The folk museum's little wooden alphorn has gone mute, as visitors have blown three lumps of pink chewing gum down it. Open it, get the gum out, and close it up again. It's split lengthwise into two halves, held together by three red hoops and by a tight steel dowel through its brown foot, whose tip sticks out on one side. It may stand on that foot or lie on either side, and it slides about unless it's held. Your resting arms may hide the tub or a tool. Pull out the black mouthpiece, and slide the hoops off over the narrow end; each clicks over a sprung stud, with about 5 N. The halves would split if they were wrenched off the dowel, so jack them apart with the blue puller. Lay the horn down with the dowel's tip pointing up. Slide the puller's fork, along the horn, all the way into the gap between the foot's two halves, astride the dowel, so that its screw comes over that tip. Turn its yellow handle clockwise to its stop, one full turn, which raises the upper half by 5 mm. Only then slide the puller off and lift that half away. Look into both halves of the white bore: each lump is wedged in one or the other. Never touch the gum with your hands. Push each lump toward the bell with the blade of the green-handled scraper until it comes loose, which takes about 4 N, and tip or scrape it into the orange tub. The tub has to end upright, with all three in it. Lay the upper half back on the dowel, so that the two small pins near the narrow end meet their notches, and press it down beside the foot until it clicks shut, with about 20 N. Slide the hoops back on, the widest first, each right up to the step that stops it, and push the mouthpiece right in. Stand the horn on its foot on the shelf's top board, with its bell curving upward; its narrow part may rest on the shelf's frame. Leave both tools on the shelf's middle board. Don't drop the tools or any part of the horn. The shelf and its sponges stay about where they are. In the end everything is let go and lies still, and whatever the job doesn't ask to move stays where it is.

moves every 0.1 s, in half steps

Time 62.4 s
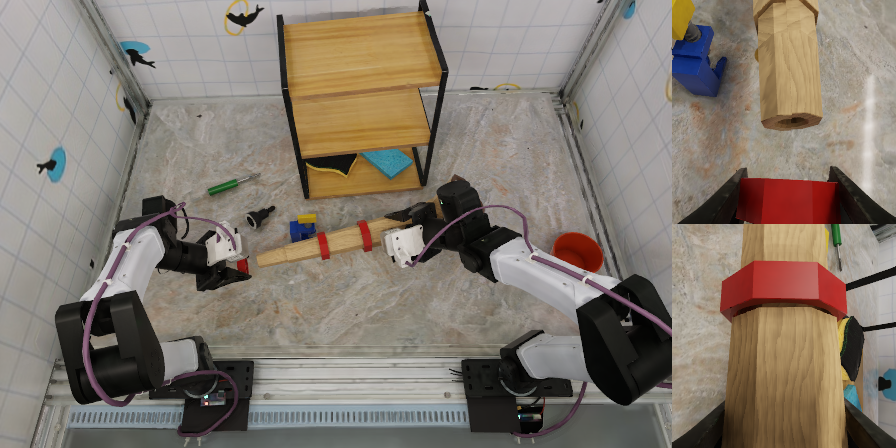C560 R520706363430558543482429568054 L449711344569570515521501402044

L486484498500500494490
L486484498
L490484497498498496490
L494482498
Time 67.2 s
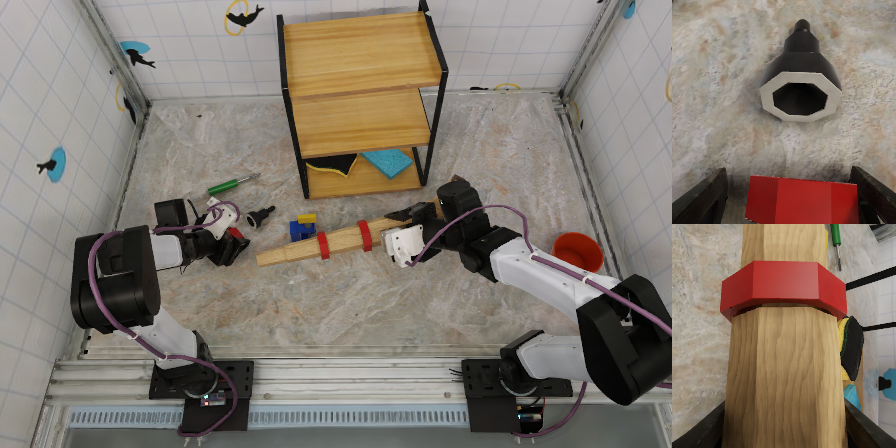C560 R520706363430558543483429568054 L436734375544570555576503435066

L490482460493506499500
L489458448491506495500
L492434445494508492500
L516410463499514489500
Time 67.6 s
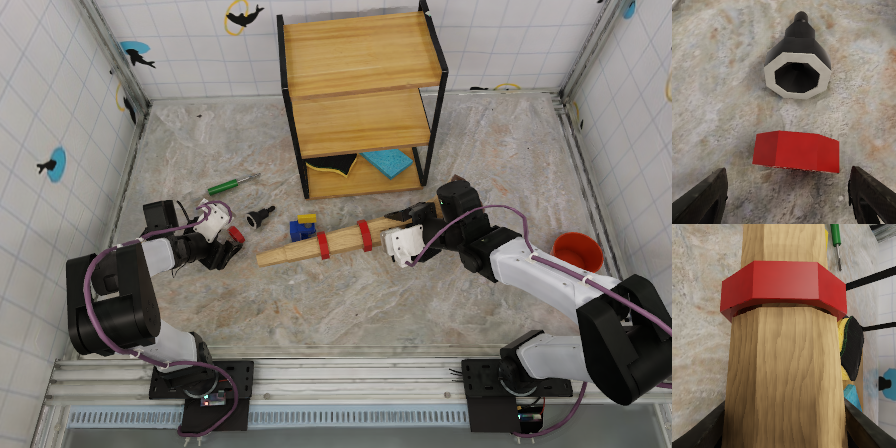C560 R520706363430558543483429568054 L433729370543572554577502436066

L541392483503522487500
L561376502509528487500
L574368506512530486500
L587372493512530486500
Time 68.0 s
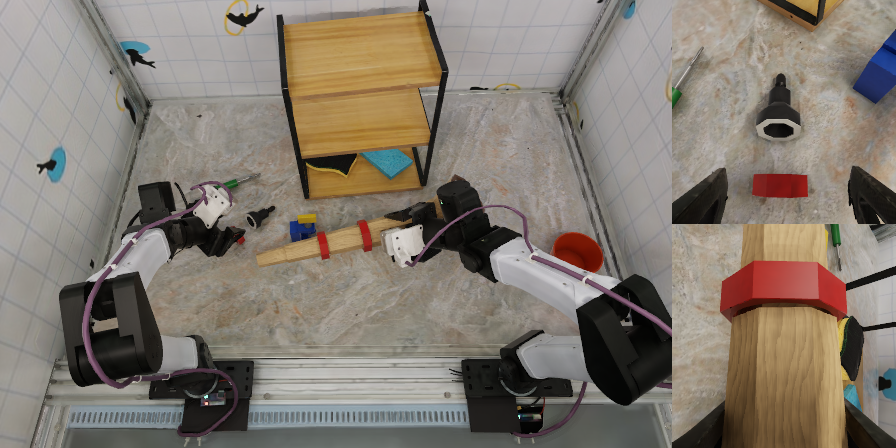C560 R520706363430558543483429568054 L440713373549569554570505429066

L592376484509530487500
L600388467507530485500
L603396457507530485500
L598418444505528485515
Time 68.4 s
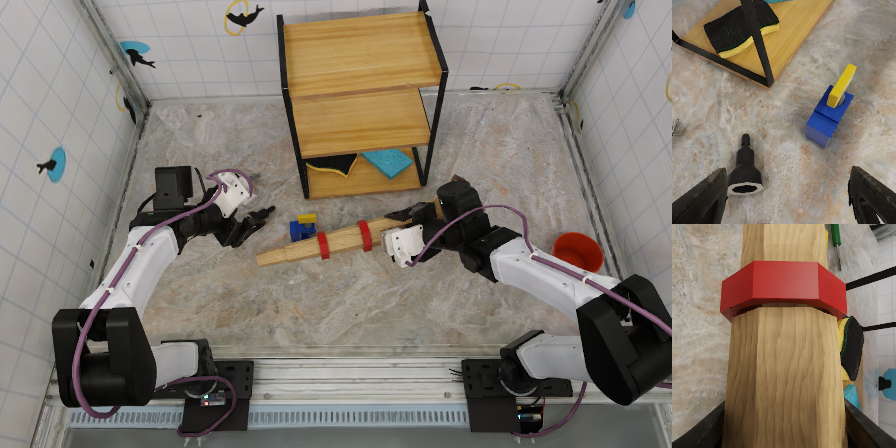C560 R520706363430558543483429568054 L455700369559564549559508419070

L589432442505526488515
L573444449503522490508
L569458451507522492500
L562470456507522495500
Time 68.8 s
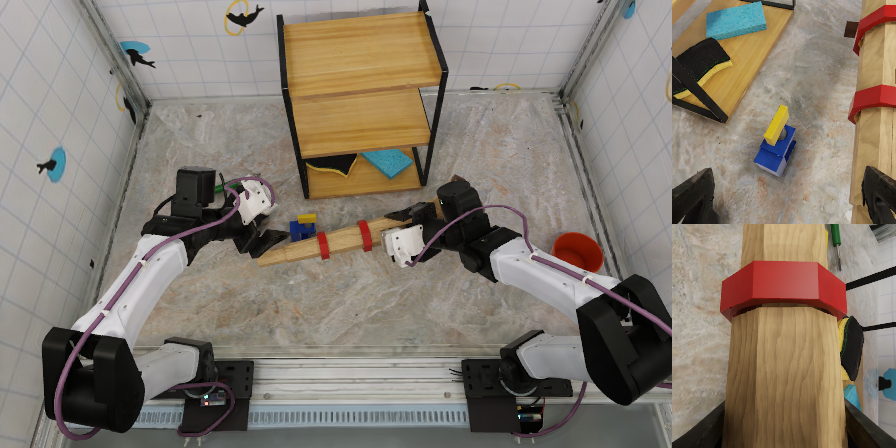C560 R520706363430558543483429568054 L468695362567561541547507412081

L555480460508520497500
L539486470510514498500
L528494477508510499500
L520492483507508498500
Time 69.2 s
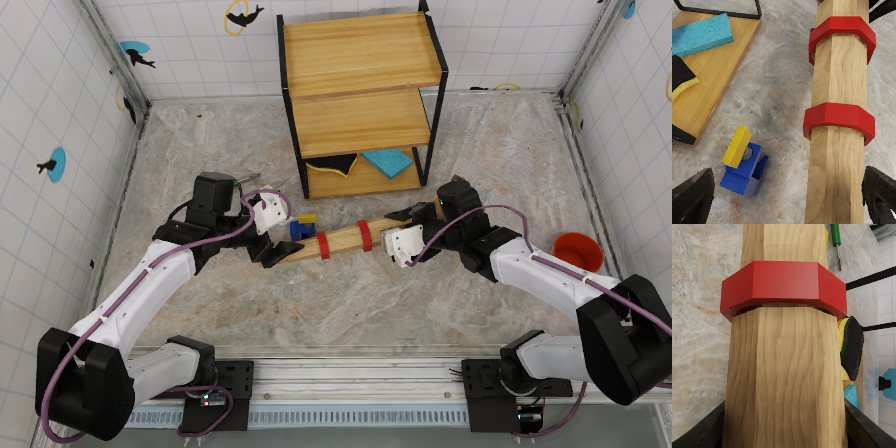C560 R520706363430558543483429568054 L475696357571561535539508408081

L517492486507506498500
L513492488507506498500
L513492488507506498500
L512490489507506498500
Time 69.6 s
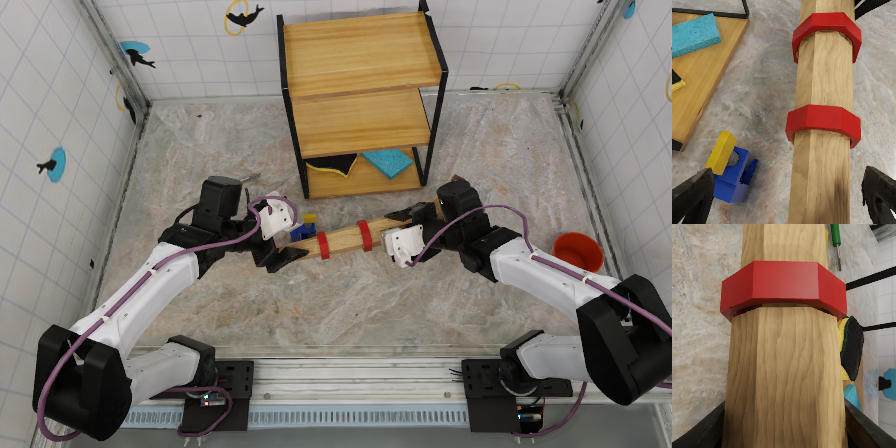C560 R520706363430558543483429568054 L477698355571562533536508407081

L513490488507506498500
L513490488505506497500
L508488491505504497500
L504486495505502497500
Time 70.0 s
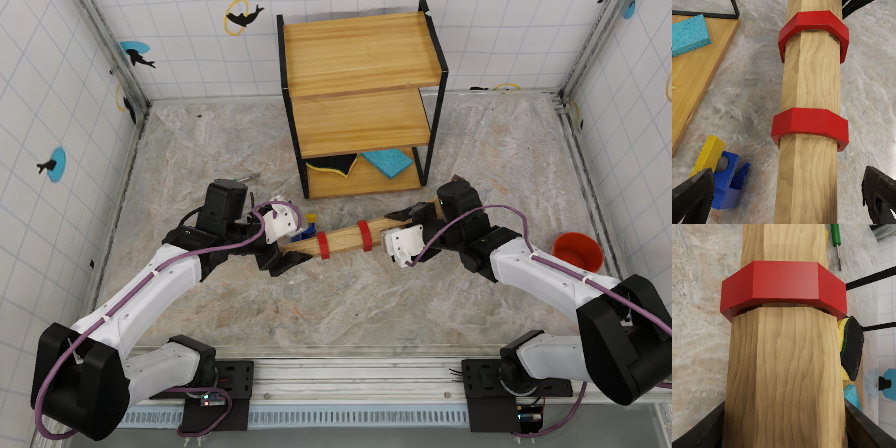C560 R520706363430558543483429568054 L479699353572562531533508406081

L503484497505500497500
L503484497505500497500
L501484498505502497500
L500482497505502497500
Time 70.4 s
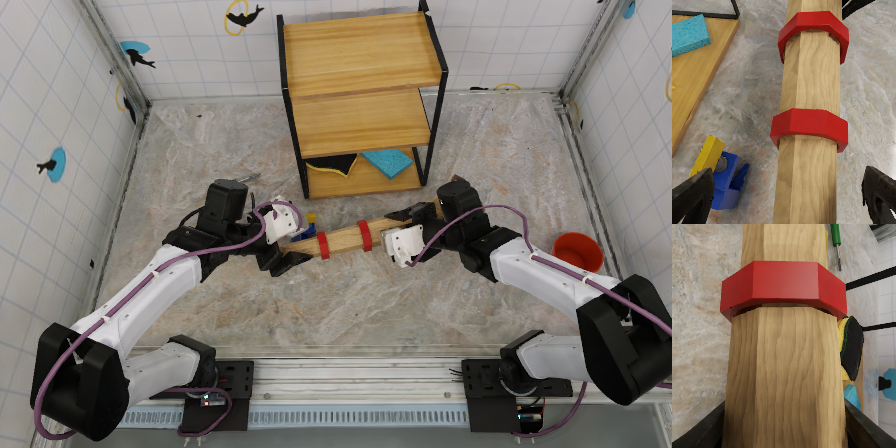C560 R520706363430558543483429568054 L479699353572562531534508406081

L501484498505502497500
L501486498505502497500
L501492498
L500496500
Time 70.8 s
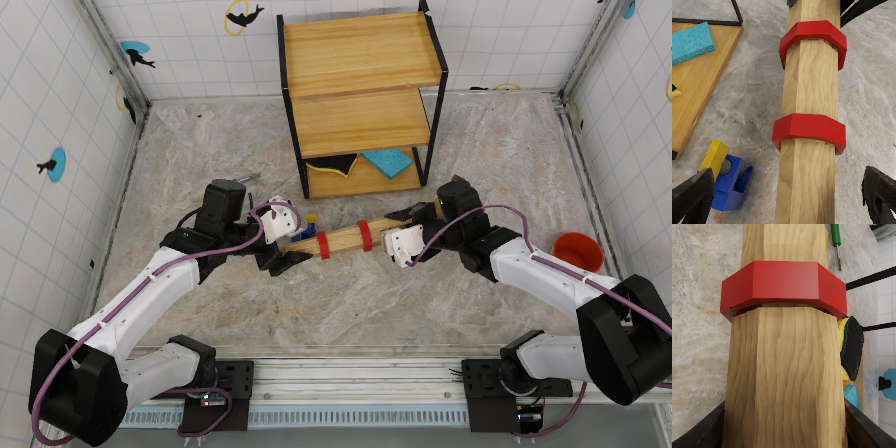C560 R520706363430558543483429568054 L479697353572561533534510406081

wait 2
L517512496493506502500
L531526495488512505500
L548544499479516509500
L560552504475520510500
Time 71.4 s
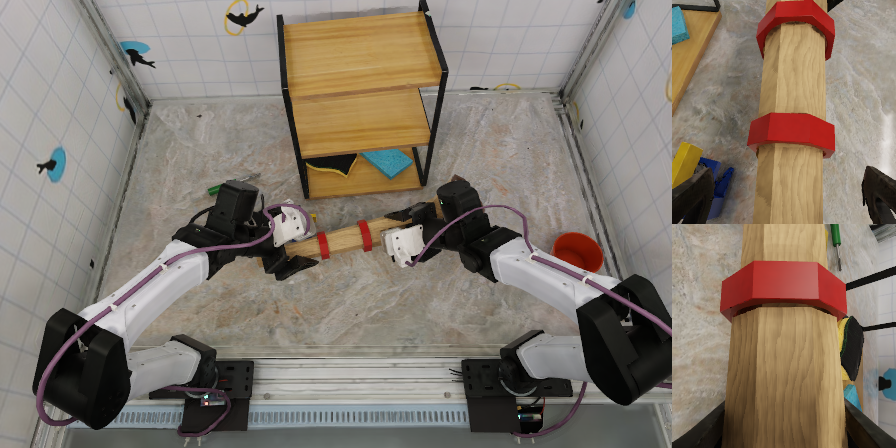C560 R520706363430558543483429568054 L483703351572566523528503404081

L555534513482516508500
L545518515488512505500
L528502513496508502500
L518496510
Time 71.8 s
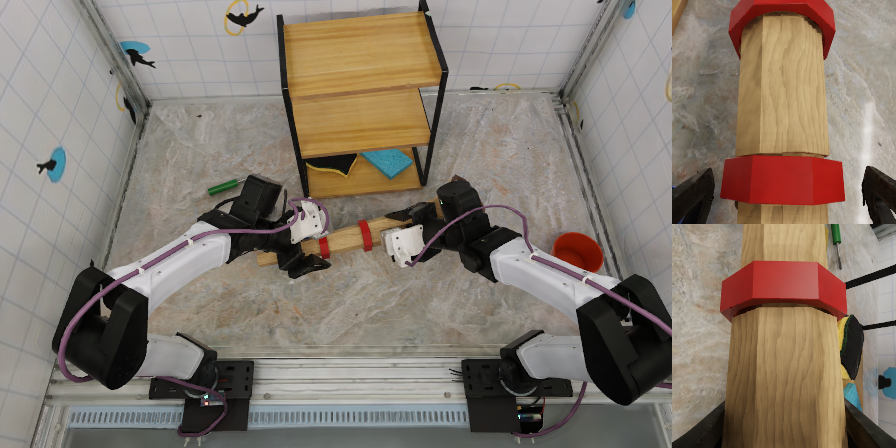C560 R521706363431558543483429568054 L488708352570570514523497403081

L510496506
L510494506
L510494506
L510494506
L507496504498502499482
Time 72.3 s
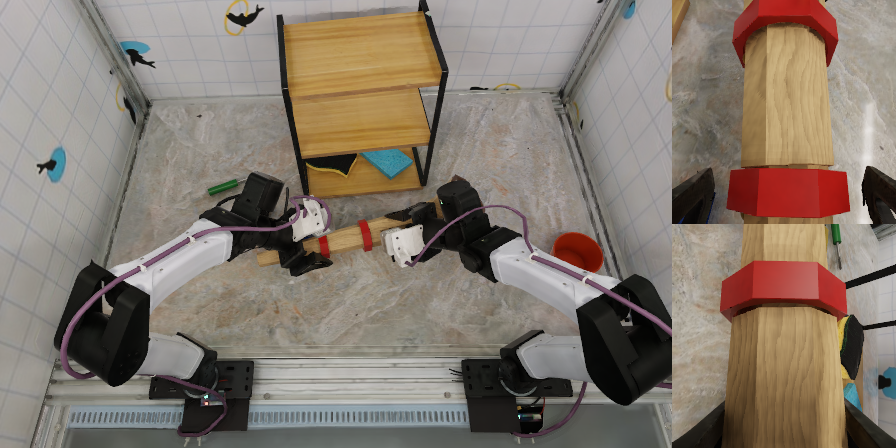C560 R521706363431558543483429568054 L489707353570570514522498403077

L503500500498502499482
L503502497498502499490
hold
hold
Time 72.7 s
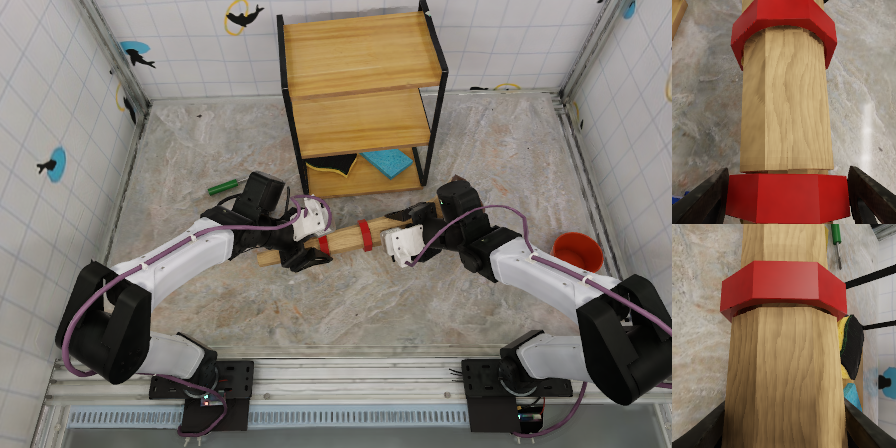C560 R521706363431558543483429568054 L490707353571569513522497402064

hold
L500500500500500500481
L500500500500500500481
L500500500500500500490
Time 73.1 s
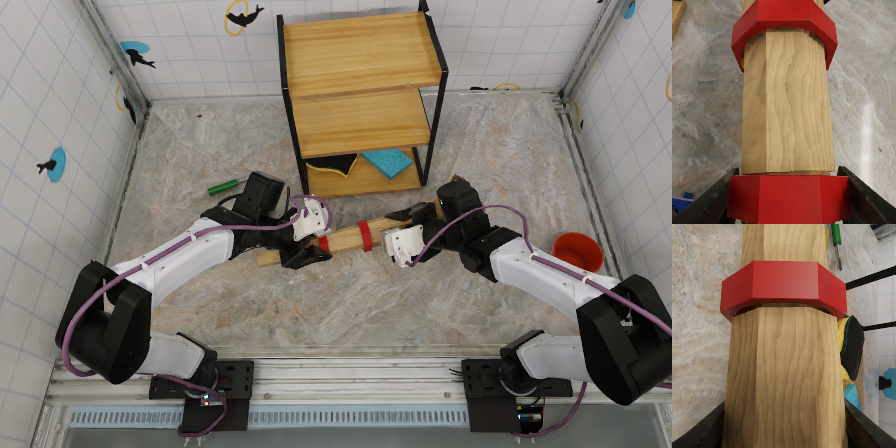C560 R521706363431558543482429568054 L490707353571569513521497402052

L500500500500500500493
L500500500500500500493
L500500500500500500493
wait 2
R503502503498502499490 L496502499499500502490
R505504504500504497490 L493506496497498503490
R508504507500506497490 L487510494496498505490
